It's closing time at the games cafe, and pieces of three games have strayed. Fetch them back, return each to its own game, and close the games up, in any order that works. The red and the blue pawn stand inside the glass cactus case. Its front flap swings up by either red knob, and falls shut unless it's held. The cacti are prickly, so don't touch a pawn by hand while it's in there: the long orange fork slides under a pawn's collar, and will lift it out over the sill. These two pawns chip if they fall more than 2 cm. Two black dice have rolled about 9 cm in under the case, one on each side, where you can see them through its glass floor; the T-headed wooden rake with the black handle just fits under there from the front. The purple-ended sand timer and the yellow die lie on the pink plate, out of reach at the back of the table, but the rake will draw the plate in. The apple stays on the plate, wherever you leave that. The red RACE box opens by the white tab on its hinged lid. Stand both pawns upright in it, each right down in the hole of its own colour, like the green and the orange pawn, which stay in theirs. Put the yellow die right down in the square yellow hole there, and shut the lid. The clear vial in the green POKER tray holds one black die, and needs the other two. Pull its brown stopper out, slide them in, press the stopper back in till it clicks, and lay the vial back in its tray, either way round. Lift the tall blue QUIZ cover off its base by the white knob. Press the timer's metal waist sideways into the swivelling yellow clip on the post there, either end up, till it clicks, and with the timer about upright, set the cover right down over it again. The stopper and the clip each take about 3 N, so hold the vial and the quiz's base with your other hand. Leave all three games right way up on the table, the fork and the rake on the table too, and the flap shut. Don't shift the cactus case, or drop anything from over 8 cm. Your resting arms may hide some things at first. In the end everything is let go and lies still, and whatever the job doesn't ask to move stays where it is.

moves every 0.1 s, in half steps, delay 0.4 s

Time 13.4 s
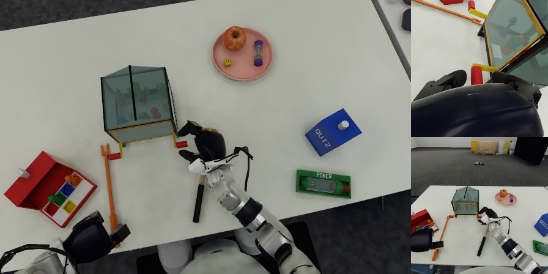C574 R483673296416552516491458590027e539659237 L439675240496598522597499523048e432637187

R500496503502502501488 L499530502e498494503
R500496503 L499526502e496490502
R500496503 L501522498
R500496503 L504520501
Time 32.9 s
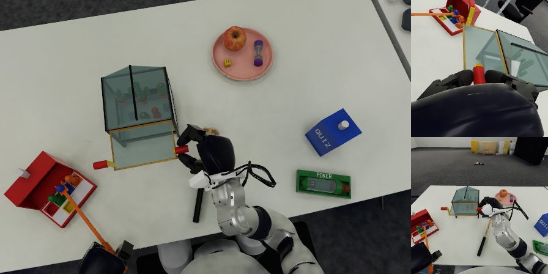C574 R486645284416552518492456590016e540656241 L443676225485598516573500568014e446636162

hold
L499496504
L499496504
L499496504
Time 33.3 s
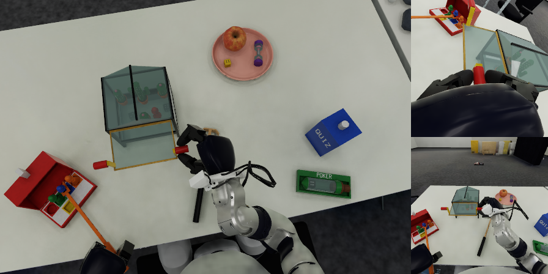C574 R486645284416552518492456590016e540656241 L443678225485598516573500569014e446638162

L499496504
hold
hold
hold
hold
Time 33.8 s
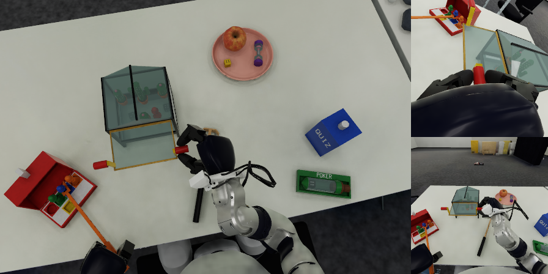C574 R486645284416552518492456590016e540656241 L443678226485597517573500568014e446638162

L509500492
L519502481
L525502473
L525502473
L526498472
L527496470
L539474491500514500490
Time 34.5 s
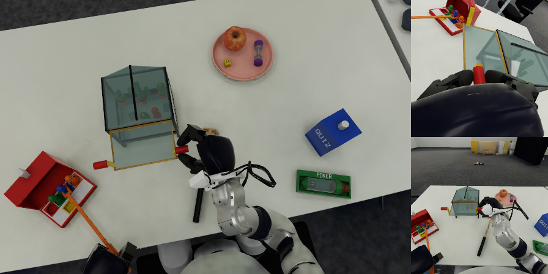C574 R486645284416552518492456590016e540656241 L445678224485597517573499569014e448638160

L551454515500528500490
L568460533500536497490
L576476536500536497490
L563494526498526496490
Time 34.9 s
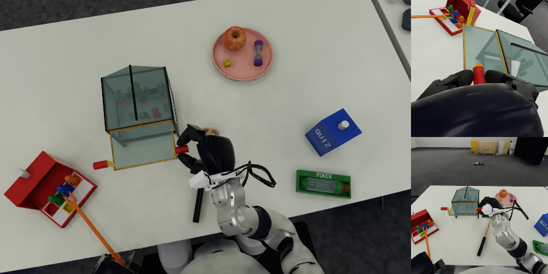C574 R486645284416552518492456590016e540656241 L450678219485597517573500568014e452636157

L553500516496520495490
L547502514496518495490
L548502516495520496490
L550502517495520496490
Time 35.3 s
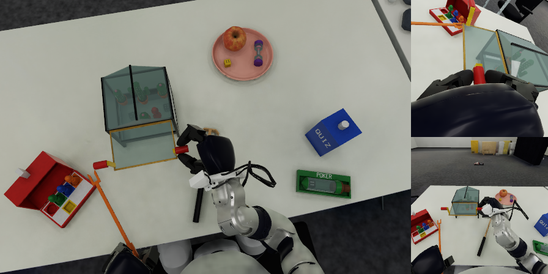C574 R486645284416552518492456590016e540656241 L460671225486597522586500552014e447635161

L550502517494520495490e482530549
L549504514494522495490e485534551
L551504512492522497490
L546508512491522498490
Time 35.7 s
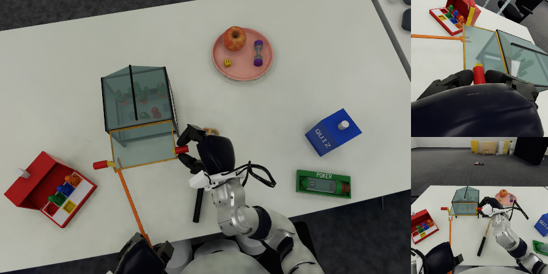C574 R486645284416552518492456590016e540656241 L467670230489597524591500541014e442638168

L536508519492516497490
L525510523492512497490
L518508526492510497490
L514508528494510498490
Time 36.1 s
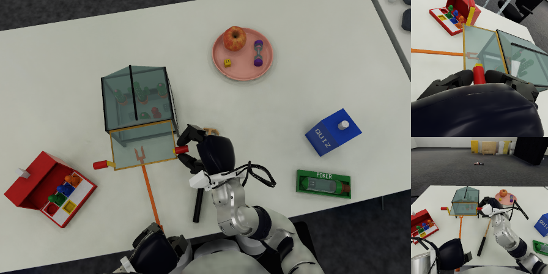C574 R486645284416552518492456590016e540656241 L475669235492596525596500528014e438643178

L507510535494508498490
L499510542494504498490
L497510528
L497510525
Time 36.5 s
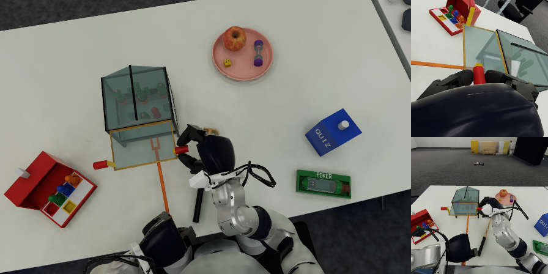C574 R486645284416552518492456590016e540656241 L479669240495597525598500521014e437646188

L497506528
L495504534
L499504519
L498504516
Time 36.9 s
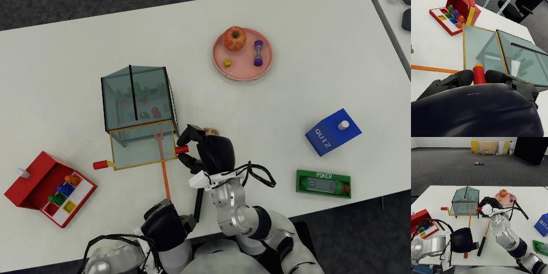C574 R486645284416552518492456590016e540656241 L479670247496597523598500519014e436648195

L500500517
L500500520
L500500517
L499500519
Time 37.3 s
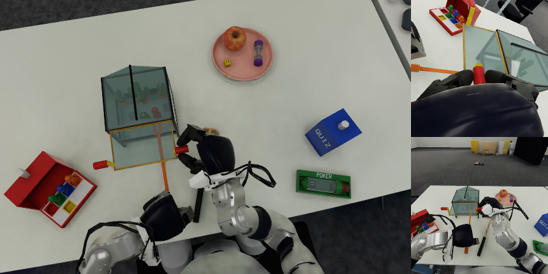C574 R486645284416552518492456590016e540656241 L478671251496598522598500519014e437648199

L499500519
L500500517
L500500510
L501498506
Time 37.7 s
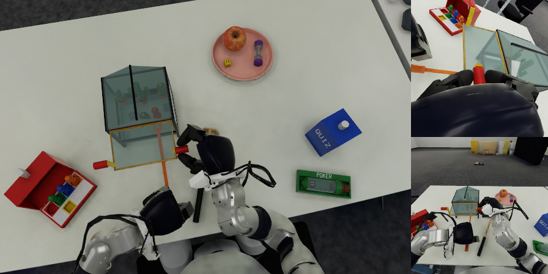C574 R486645284416552518492456590016e540656241 L477671254496598521598500519014e437648202

L502496504
L502496504
L502496504
L502498504
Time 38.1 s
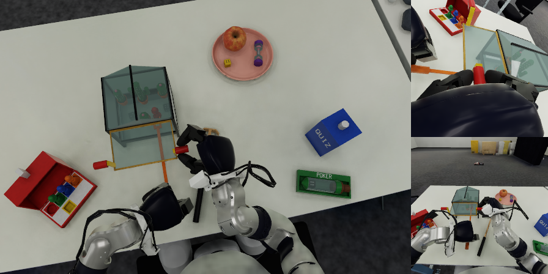C574 R486645284416552518492456590016e540656241 L477671256496598521598500519014e437648204

hold
hold
hold
hold
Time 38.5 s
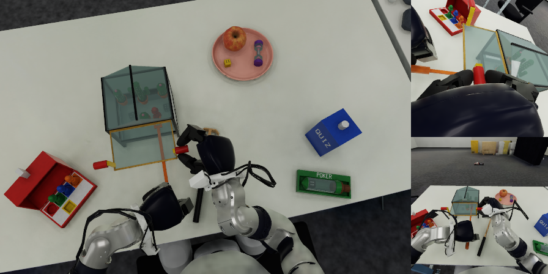C574 R486645284416552518492456590016e540656241 L477671256496598521598500519014e437648204

L496498505
L494498508503500500490
L492498514
L493498517
L493498522
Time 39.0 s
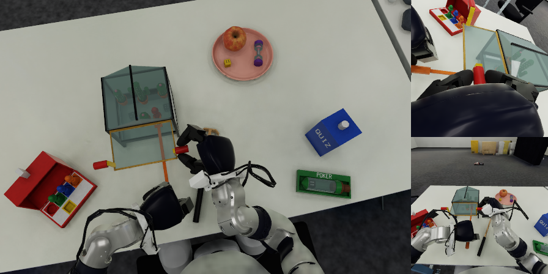C574 R486645284416552518492456590016e540656241 L477671256496597522598500518014e437648204

L495502521
L495502521
L493502520
L495500521
